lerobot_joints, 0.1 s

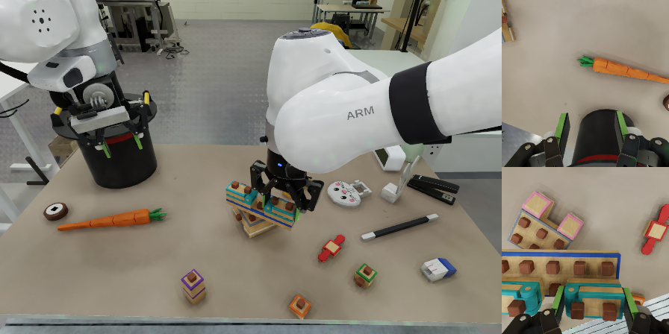R joints 54 -10 -8 -134 -2 125 79, 335 -65 132, 0 0 -100, -49 -87 0, 64. L joints -16 -24 -1 -133 -1 114 140, 425 271 222, 7 -4 -100, -46 89 -7, 54. Camera -64 7 562, 78 -1 -62, -1 -100 1
{"right_j1.pos": 54.1, "right_j2.pos": -10.3, "right_j3.pos": -8.1, "right_j4.pos": -134.1, "right_j5.pos": -1.6, "right_j6.pos": 124.7, "right_j7.pos": 78.7, "right_grip.pos": 77, "left_j1.pos": -16.0, "left_j2.pos": -23.7, "left_j3.pos": -0.8, "left_j4.pos": -133.1, "left_j5.pos": -1.0, "left_j6.pos": 114.3, "left_j7.pos": 139.7, "left_grip.pos": 66}

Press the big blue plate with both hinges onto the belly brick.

{"right_j1.pos": 53.1, "right_j2.pos": -7.1, "right_j3.pos": -7.8, "right_j4.pos": -130.4, "right_j5.pos": -1.1, "right_j6.pos": 124.2, "right_j7.pos": 86.1, "right_grip.pos": 28, "left_j1.pos": -16.0, "left_j2.pos": -23.7, "left_j3.pos": -0.8, "left_j4.pos": -133.1, "left_j5.pos": -1.0, "left_j6.pos": 114.3, "left_j7.pos": 139.7, "left_grip.pos": 66}
